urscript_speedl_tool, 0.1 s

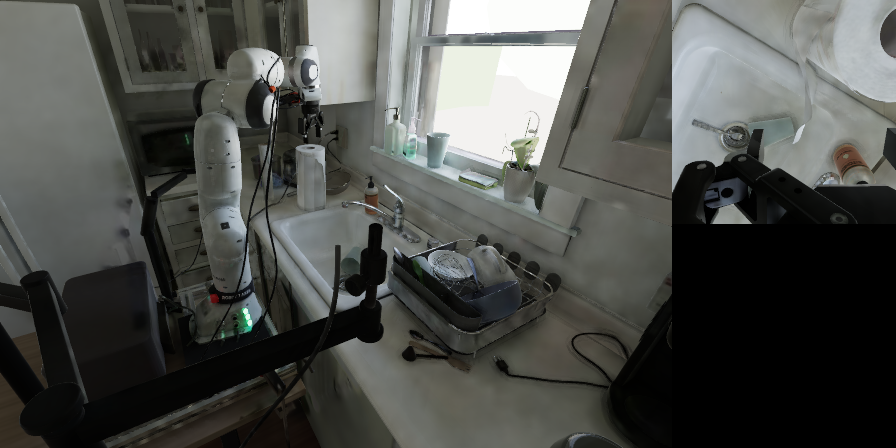R -97 352 1355, 2 100 4, 51 -5 86, 89. Camera 699, 0 48 88, 100 0 0

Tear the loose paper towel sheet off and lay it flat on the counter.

speedl(in_tool([0.007, 0.000, 0.033, 0.00, 0.00, 0.00]), a=5)
rq_move(12)
